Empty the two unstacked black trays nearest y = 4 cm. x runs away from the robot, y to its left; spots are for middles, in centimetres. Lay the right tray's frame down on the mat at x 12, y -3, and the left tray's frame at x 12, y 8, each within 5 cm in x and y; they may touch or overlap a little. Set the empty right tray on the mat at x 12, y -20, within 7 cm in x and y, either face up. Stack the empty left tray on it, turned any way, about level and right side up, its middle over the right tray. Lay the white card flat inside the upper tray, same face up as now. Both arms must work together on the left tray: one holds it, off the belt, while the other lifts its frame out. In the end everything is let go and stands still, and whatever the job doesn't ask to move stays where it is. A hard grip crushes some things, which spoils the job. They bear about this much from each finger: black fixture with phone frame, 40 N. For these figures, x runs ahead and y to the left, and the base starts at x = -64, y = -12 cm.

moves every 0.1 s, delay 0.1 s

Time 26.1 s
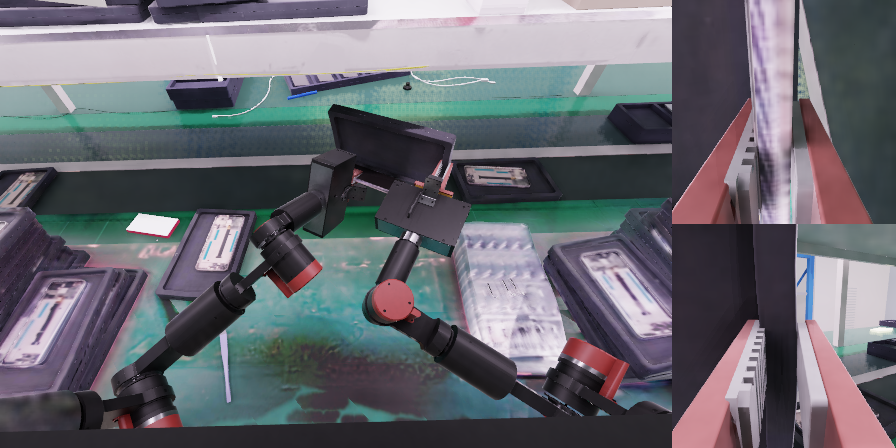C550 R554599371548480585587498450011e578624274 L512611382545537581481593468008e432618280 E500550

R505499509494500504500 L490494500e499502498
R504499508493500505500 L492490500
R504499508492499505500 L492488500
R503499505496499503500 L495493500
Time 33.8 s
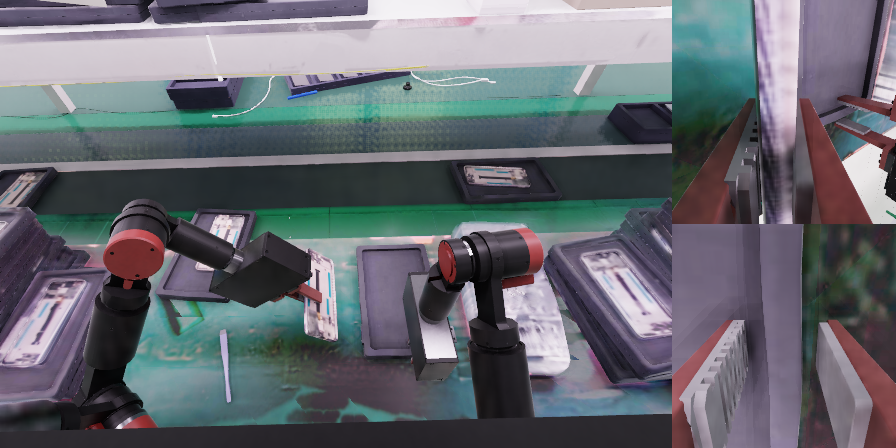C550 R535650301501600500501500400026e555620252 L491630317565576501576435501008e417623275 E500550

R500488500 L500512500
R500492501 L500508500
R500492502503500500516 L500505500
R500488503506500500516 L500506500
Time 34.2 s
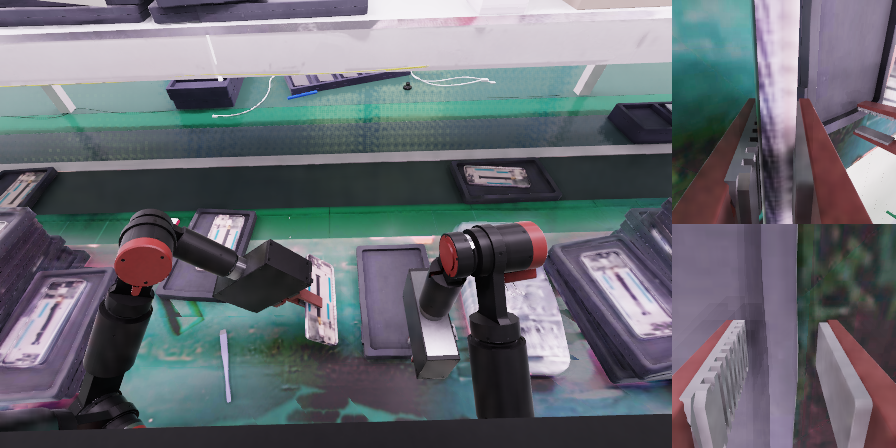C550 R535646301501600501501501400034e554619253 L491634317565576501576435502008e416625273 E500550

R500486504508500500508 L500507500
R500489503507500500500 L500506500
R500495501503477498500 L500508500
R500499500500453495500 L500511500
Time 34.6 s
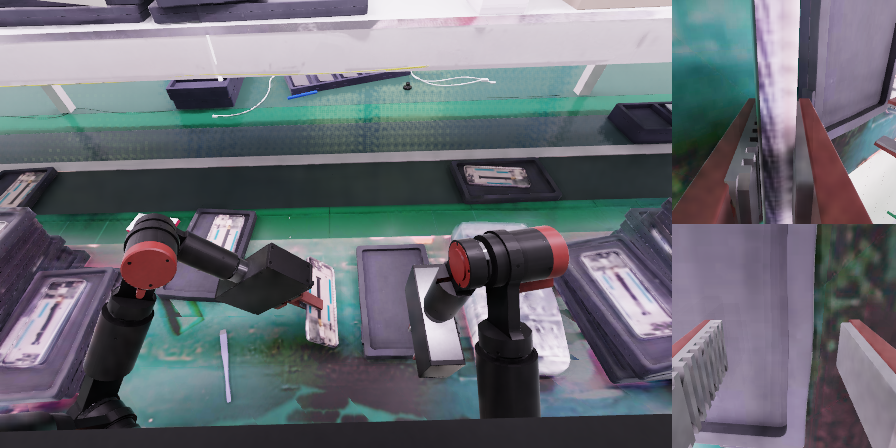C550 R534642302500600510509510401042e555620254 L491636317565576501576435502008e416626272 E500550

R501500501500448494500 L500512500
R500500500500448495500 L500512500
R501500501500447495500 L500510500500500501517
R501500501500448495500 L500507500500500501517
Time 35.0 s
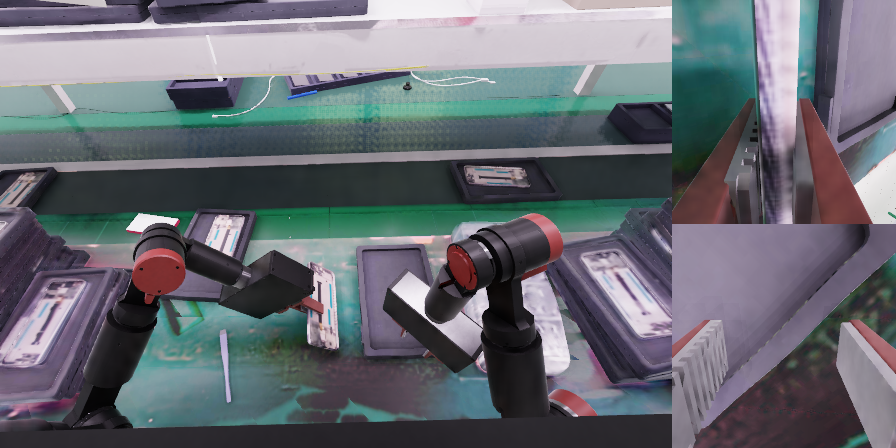C550 R535642301500599510583506445042e565622263 L491641317565576501576435502014e414627269 E500550

R499499506504464495500 L498506500500500500540
R497499511508479497500 L496506500500500500531
R496499513510483498500 L494505499500500500536
R496499512509484497500 L493504500500500500524
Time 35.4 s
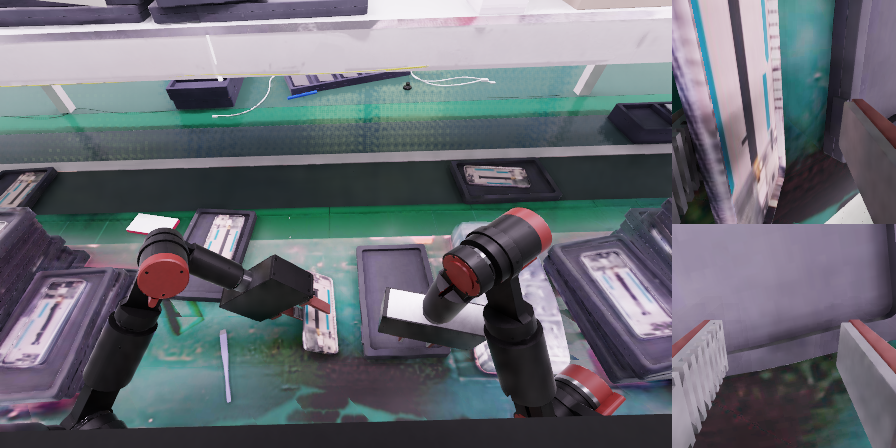C550 R534642305500598519599503485042e571623269 L490644317564577501577436501058e413627268 E500550

R496498512509484497500 L491503500500500500512
R496498512509484497500 L490501500
R496498512509484496500e509502502 L489498500
R495498513510484496500e509502502 L489496500
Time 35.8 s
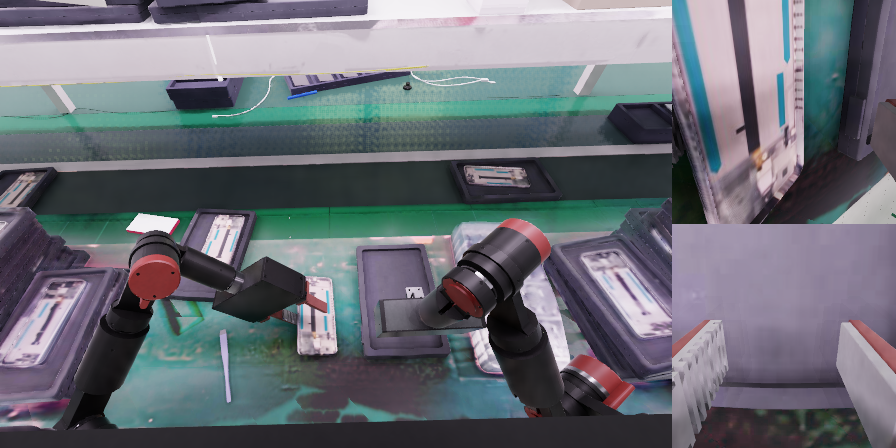C550 R532641310498595531599499510042e576624271 L486644317565576501576435501070e411628267 E500550

R495498510508486497500 L492492500
R497499508506489497500 L494489500
R497499508506490497500 L495487500
R498499504503494499500 L498492500
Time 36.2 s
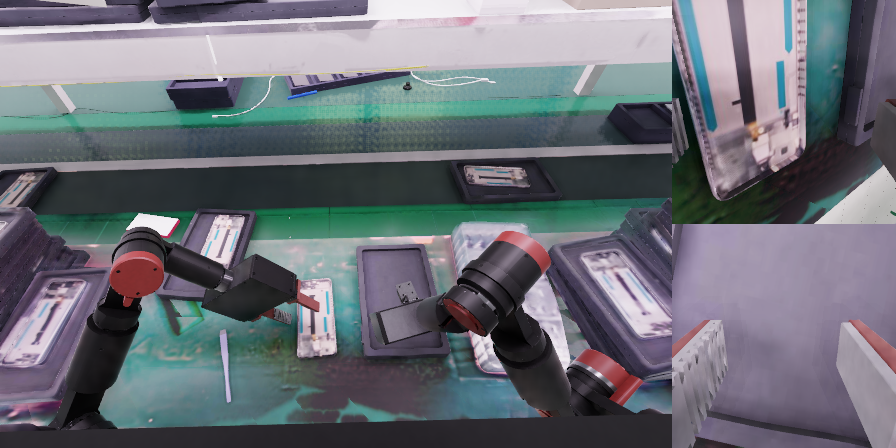C550 R531641313496592540596493526042e579624272 L483641317565576501576435501070e409627268 E500550

R499497503503495499500 L499493500
R498496505504494498500 L499491500
R498496505503494498500 L499490500
R498495504503494498500 L499491500
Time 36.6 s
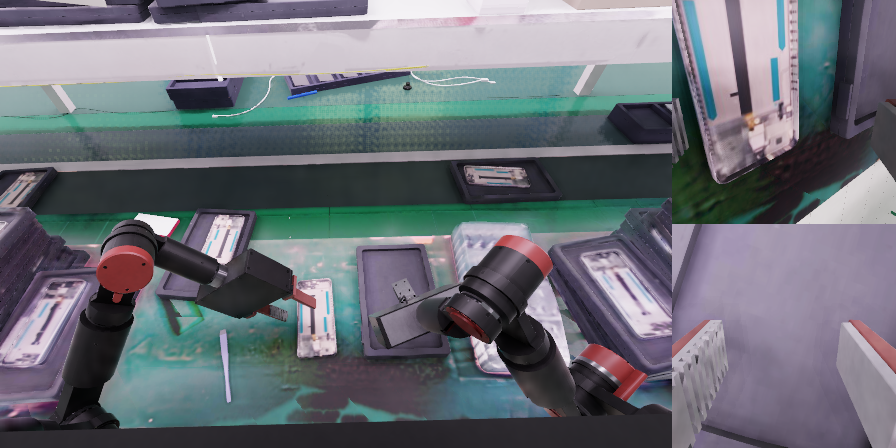C550 R531639316494589544593489535042e581624274 L482637317564577501577436502070e409626270 E500550

R498496504503495499500 L499492500
R499497503503496499500 L500493500
R500493501 L500491501
R500488501 L500487501
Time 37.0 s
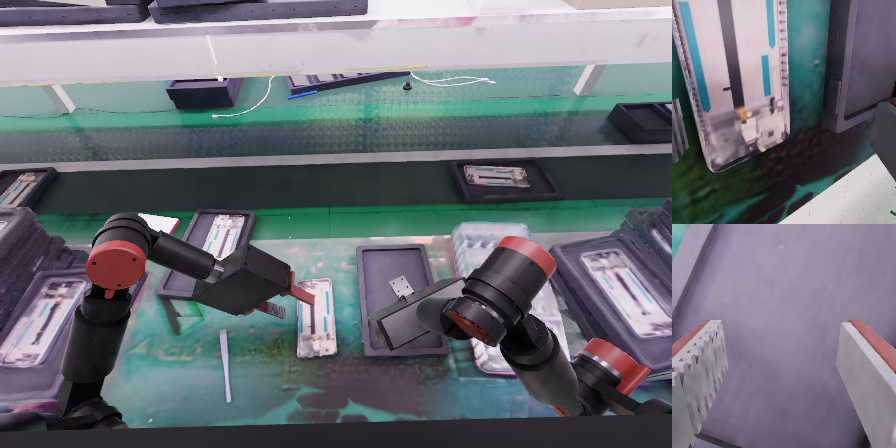C550 R530637317493588548591486540042e581623276 L482634317564577501577436502070e410625272 E500550

R500486500 L500486500
R499486500 L500486500
R499490500 L500490500
R500496500 L500496500
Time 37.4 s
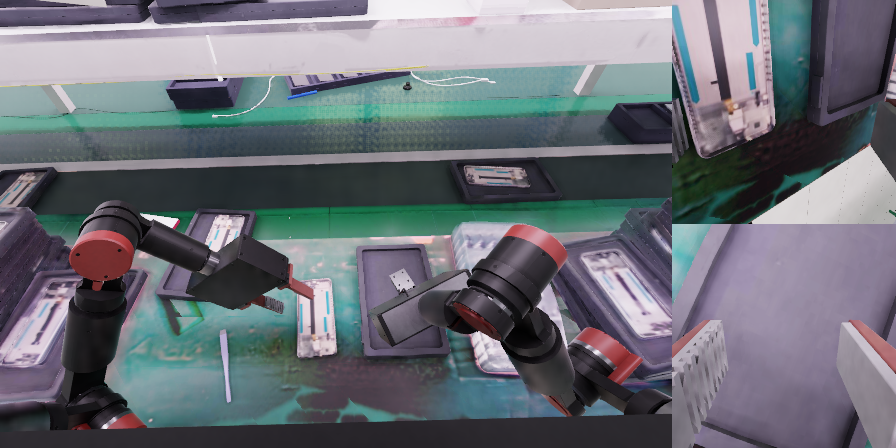C550 R530632317493588548591486540042e579621279 L482628317564577501577436502070e411624275 E500550

hold
hold
hold
L498501501499499501500e500500501
L494504502497496502500e497499502
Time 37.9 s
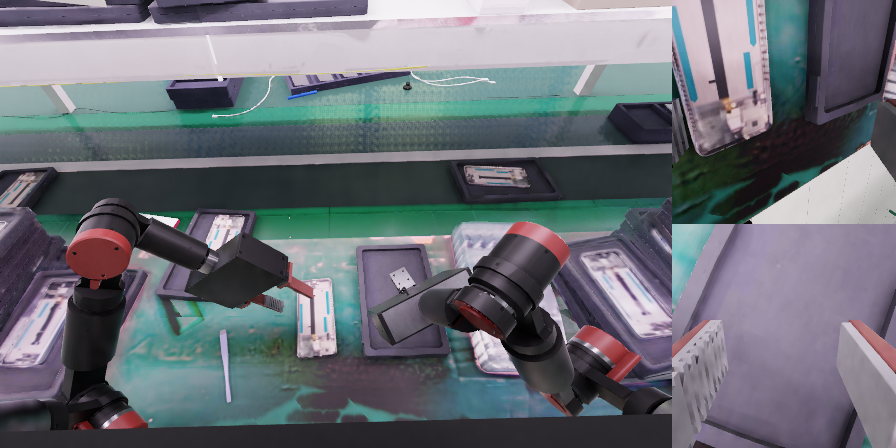C550 R530632317493588548591486540042e579620279 L482628317564577501577436502070e411623276 E500550

L488508504494492505500e494498503
L481511507491488508500e491496506
L475513509490485509500e489495507
L469515510489482511500e486495508
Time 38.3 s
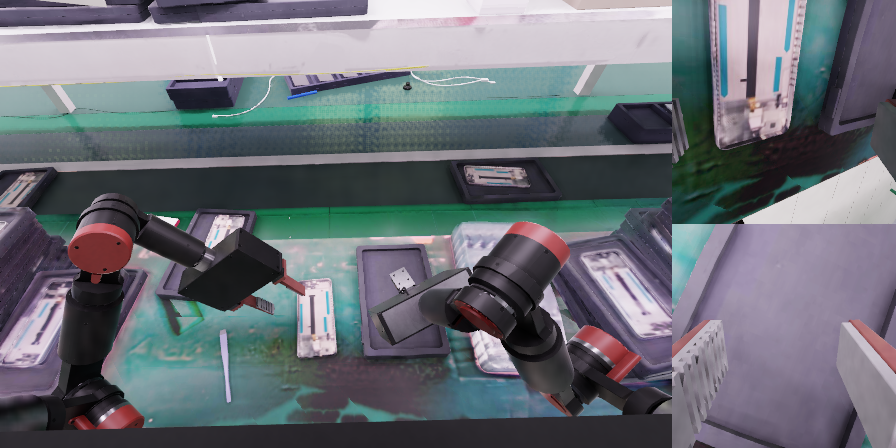C550 R530632317493588548591486540042e579620279 L476631318558582501580443520070e409622278 E500550

L465515511488479513500e485493509
L461514512489476513500e484492510
L457513513489474514500e482491509
L455511512489473514500e483490510
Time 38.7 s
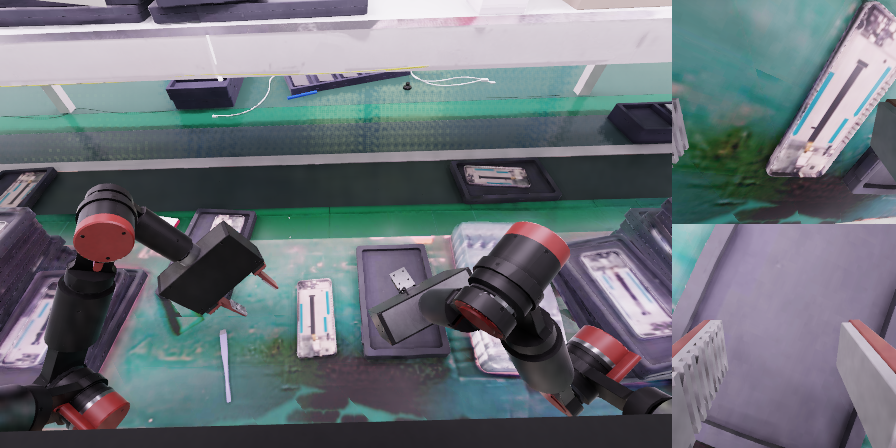C550 R530632317493588548591486540042e579620279 L458638323539592501573468560070e402618282 E500550

L455507512491472514500e483490509
L454506511492471514500e483489509
L456503510494472513500e483490508
L457501508495473512500e484490507
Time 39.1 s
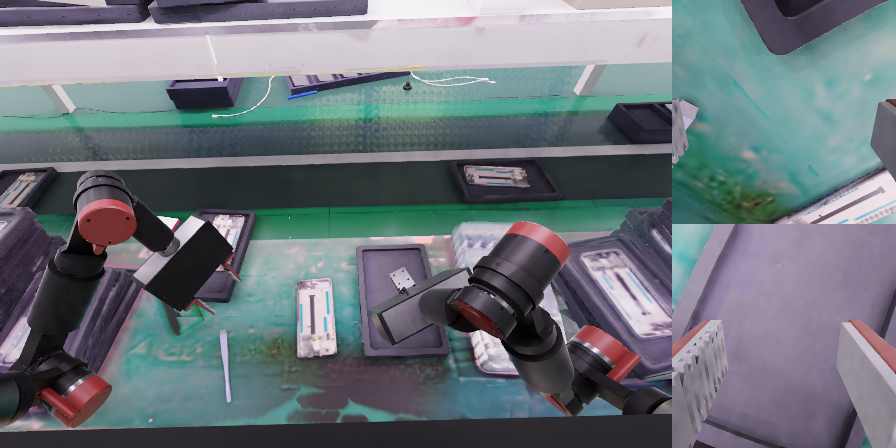C550 R530632317493588548591486540042e579620279 L442641327521598501548489587070e395615285 E500550

L461499507497476511500e486491506
L466498506498479510500e488491505
L473497504498483507500e491493504
L480498503499488505500e493495503
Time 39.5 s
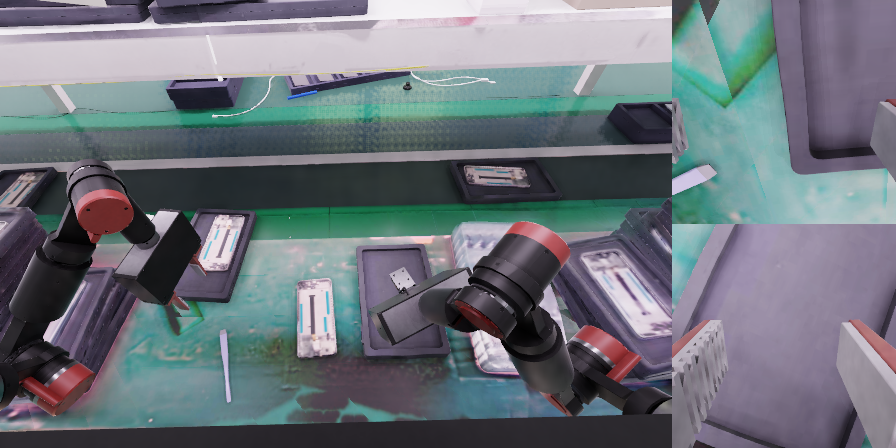C550 R530632317493588548591486540042e579620279 L426641330505600500516499599070e390611288 E500550

L489499501500493503500e496497502
L496499500500497501500e498499501
hold
hold
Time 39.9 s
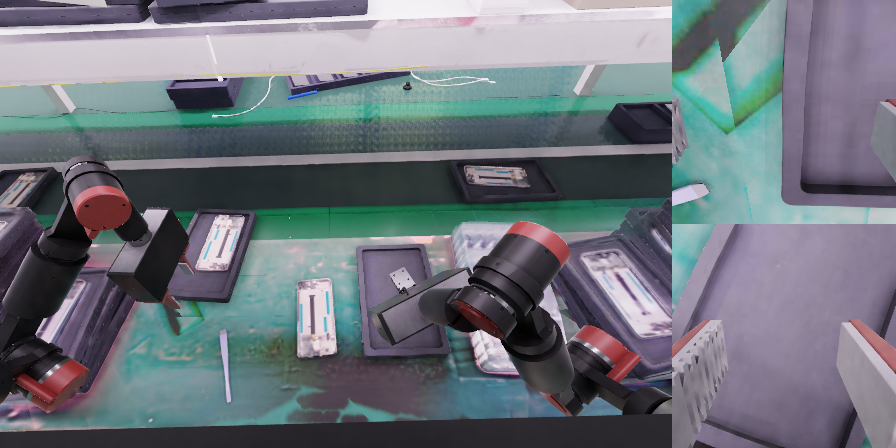C550 R530632317493588548591486540042e579620280 L422640330502600500507500600070e388610288 E500550

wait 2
R500500500501479489500 L498505502500501500494
R500500500503459477500 L496510503500501500494
R497499505505472485500 L495512503500501500488
R493497509504489497500 L495511503500501500488
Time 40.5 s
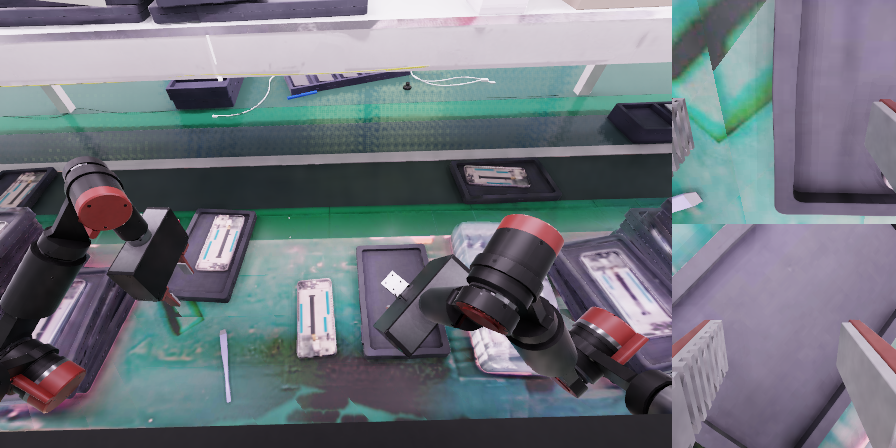C550 R529631317492587548568470567042e582617285 L421642331501600500508499600063e387610288 E500550

R492497510504493500500 L497512502500500500488
R492497510505493500500 L498512501500500500488
R492498510505493499500 L499513500500501501488
R492498510504493499500 L500513500500500500488
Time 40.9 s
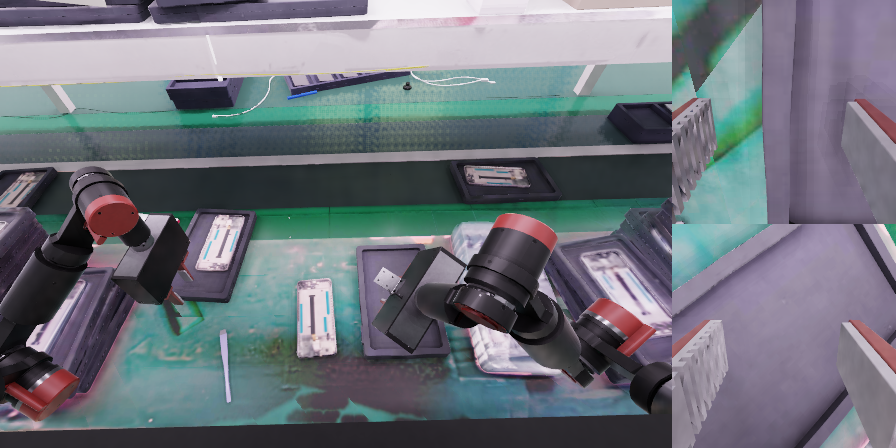C550 R526630321487584552558464573042e585616287 L420647332501600501508499600046e385611285 E500550

R493497510504493499500 L500509500499500500488
R493497509505493499500 L500506500499500500489
R492497510505493499500 L500503500500500500488
R492497510505493499500 L500501500500500500488
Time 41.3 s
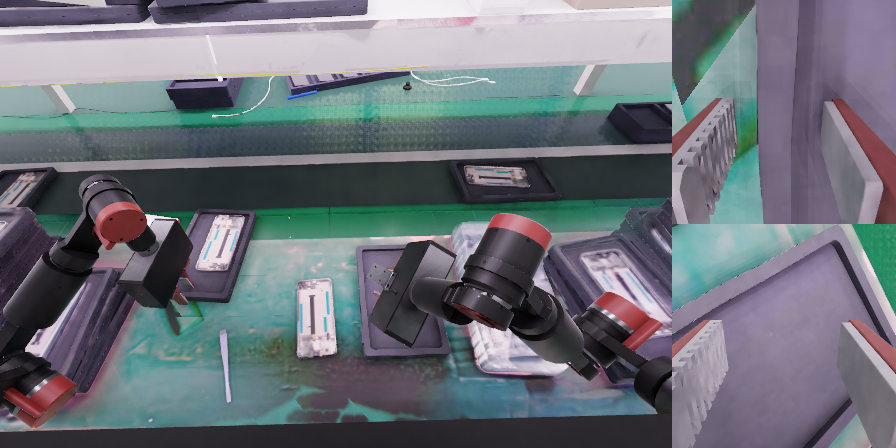C550 R522629326482580557549457576042e587615290 L420650332501600500508500600027e385612284 E500550

R492497510505493499500 L500500500500500500488
R492497509505493498500 L500499500500500500488
R492497509505494498500 L500495500500500500490
R492497510506494498500e502502498 L500492500500500500492
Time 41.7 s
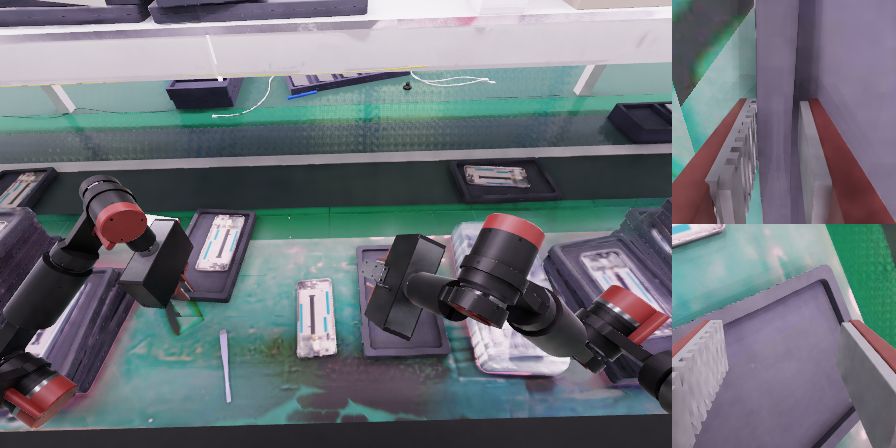C550 R519628330478577560541451577042e589614291 L420650332501600500508500600013e385612284 E500550

R493497509505494499500e502503496 L500489500
R494498507504495499500 L500486500
R496499506503496499500 L500486501
R495499506503496499500 L501487499500507500504
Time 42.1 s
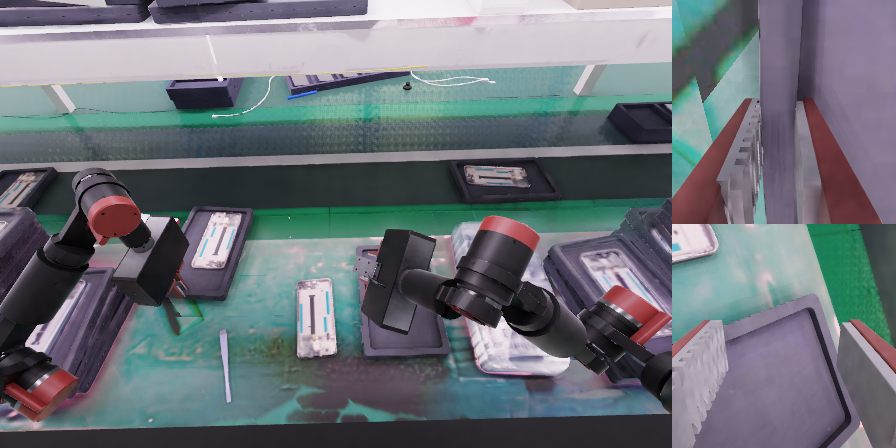C550 R516627333474573563533445577042e590614291 L419646332500600499508501600011e385611286 E500550

R494498507504496498500 L501487496500513500500
R495497507504496498500 L500488497501512500500
R495497507504496499500e500504496 L499489497501511500500
R495498506504496499500e500505494 L500489496500512500500
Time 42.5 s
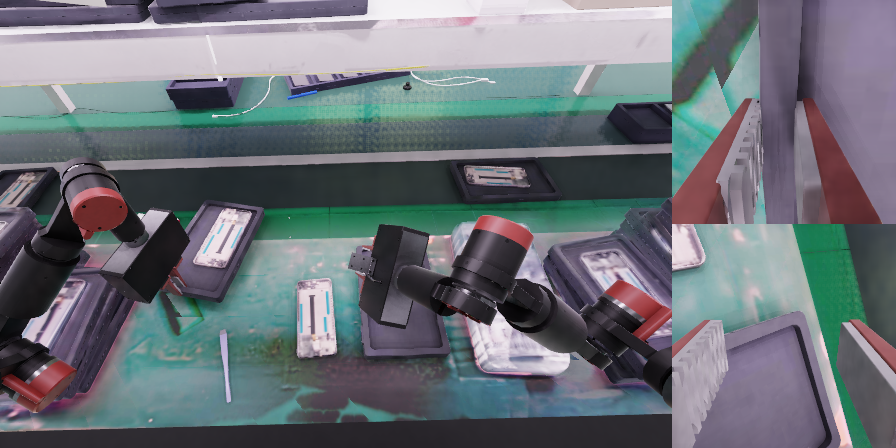C550 R514626336471570566525439575042e591613292 L419640330501600500526500597011e384608288 E500550

R495499505503497499500 L500489497500512500500
R497499503 L500493499500507500500
R497495504503497499500 L500492498500508500500
R495492507504496498500 L500488496500512500500
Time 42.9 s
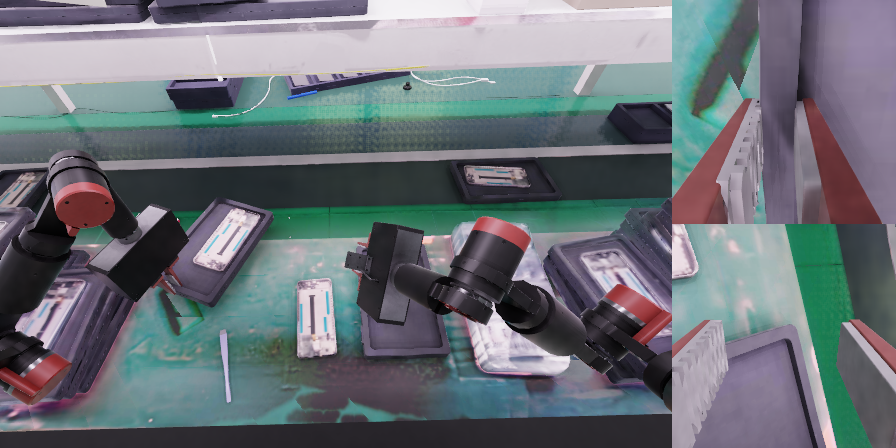C550 R512624338469567567522436574042e591614291 L419636329501600499540500592011e382606290 E500550

R495492507504497499500e497500499 L499489497500511500500
R498490503e494502497 L499489497500509500500
R499488500 L500487497500509500500
R499486500 L500486498500509500500
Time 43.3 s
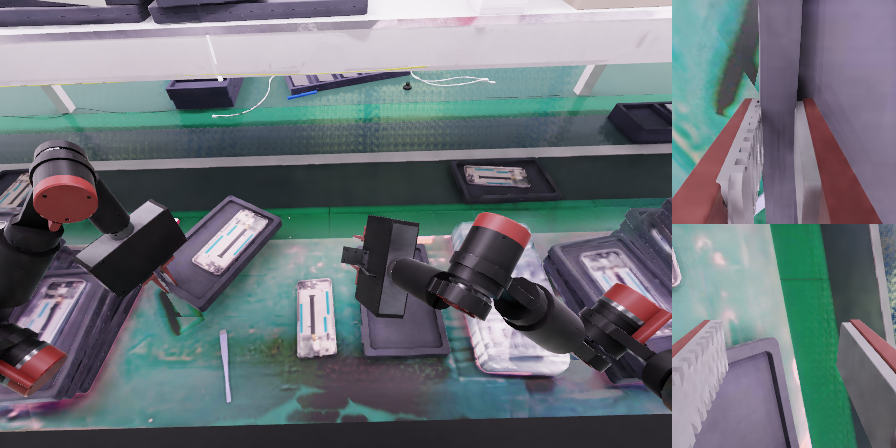C550 R511621340468565569519433572042e590613292 L419631327500600499554501584011e382603292 E500550

R500486500 L500486498500509500500
R500491500 L500491499500506500500
R500496500e494503495 L500496500e494493502
Re495505494 Le494495501
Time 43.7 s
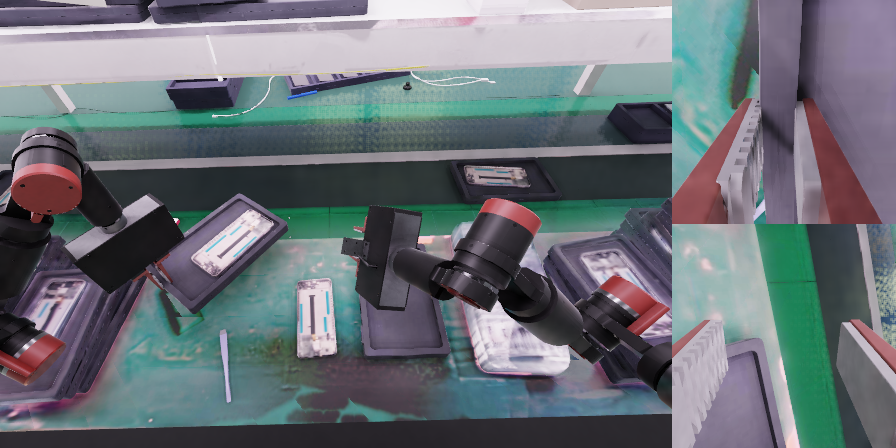C550 R511616340468565569518433572042e588612293 L419628327500600499561501579011e381600294 E500550

hold
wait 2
L500500501e500500500
L501502504502500501500e502501500
L502503509504500501500e504502500
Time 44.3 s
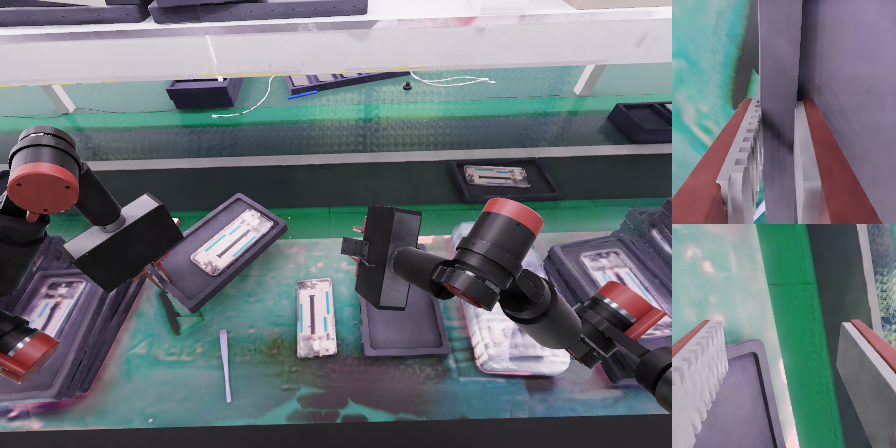C550 R511617340468565569518433572042e587613292 L419628327500600499561500579011e380599294 E500550

L502505514505500502500e505503500
L502506519506500503500e508504501
L502505522507500503500e509505500
L502505525509500504500e510506500
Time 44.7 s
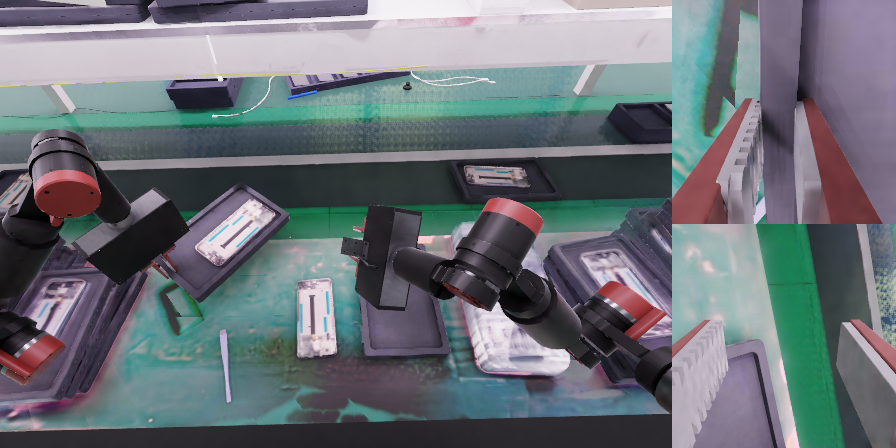C550 R511616340468565569518433572042e587613292 L419629336496599510562495579011e383601294 E500550

L501505528510501505500e512507499
L500504530511501506500e513508499
L500501531512502508500e513508499
L499499532513503509500e514508499
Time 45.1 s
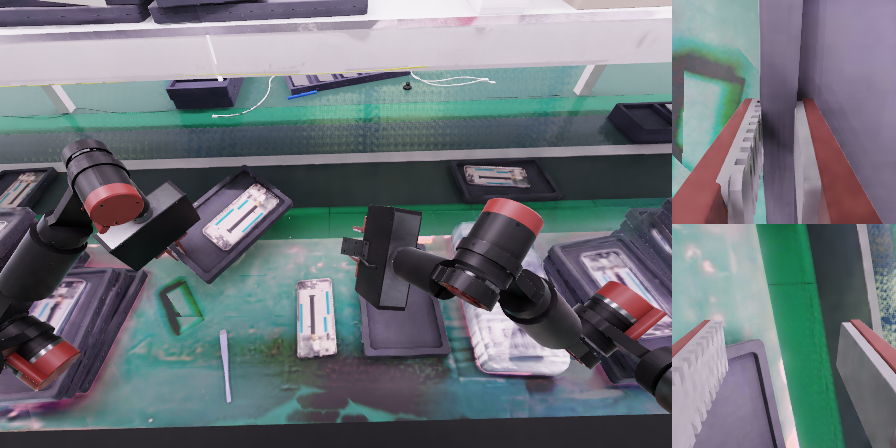C550 R511617340468565569518433572042e587613292 L419630347488596524564489576011e387603294 E500550

L499496532514503510500e514508498
L499492531515503511500e516508498
L500487530515503512500e517508498
L500483528514504513500e517507498
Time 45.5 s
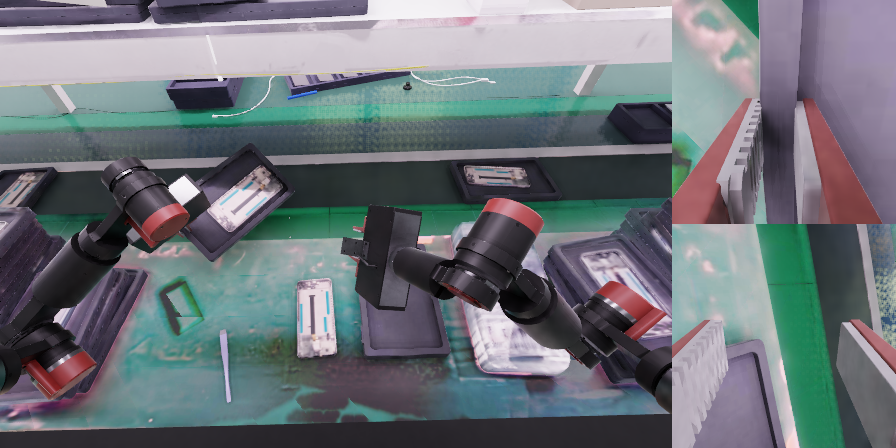C550 R511617340468565569518433572042e587613292 L418628360475586544570484570011e394607294 E500550

L502479526514505513500e516507498
L503477523514504514500e515506497
L504474520514504515500e516506497
L505472516513504514500e514506496
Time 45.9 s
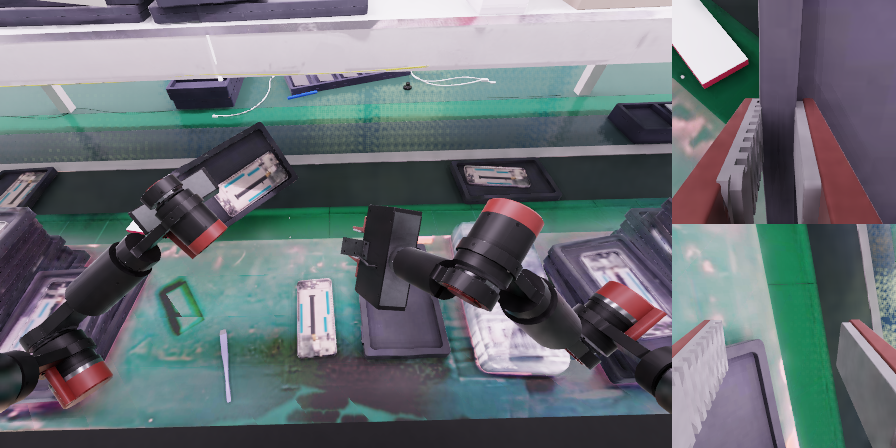C550 R511617340468565569518433572042e587613292 L419617372460565564578488561011e402610293 E500550

L507471513513504513500e513505497
L508471510512503513500e513505497
L509472507511503512500e513504497
L509473505510503511500e511503498
